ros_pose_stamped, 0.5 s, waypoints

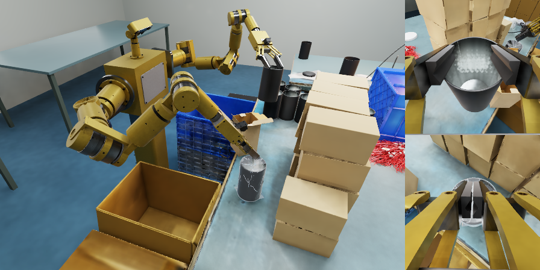R 635 -379 198, 53 37 -76, 57 -82 0, 2. L 630 56 366, 54 -72 -44, -78 -62 8, 51. Camera 695 -1071 736, -28 78 -56, 94 34 0
right_pose: {position: {x: 0.6348, y: -0.3793, z: 0.1982}, orientation: {x: -0.897, y: -0.279, z: -0.327, w: 0.104}}
right_gripper: {position: 0.0019}
left_pose: {position: {x: 0.6298, y: 0.0563, z: 0.3658}, orientation: {x: 0.773, y: -0.349, z: 0.463, w: 0.258}}
left_gripper: {position: 0.0514}

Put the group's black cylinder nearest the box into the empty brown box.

right_pose: {position: {x: 0.6348, y: -0.3794, z: 0.1978}, orientation: {x: -0.900, y: -0.274, z: -0.323, w: 0.106}}
right_gripper: {position: 0.0030}
left_pose: {position: {x: 0.6217, y: 0.0253, z: 0.3637}, orientation: {x: 0.773, y: -0.348, z: 0.464, w: 0.257}}
left_gripper: {position: 0.0909}
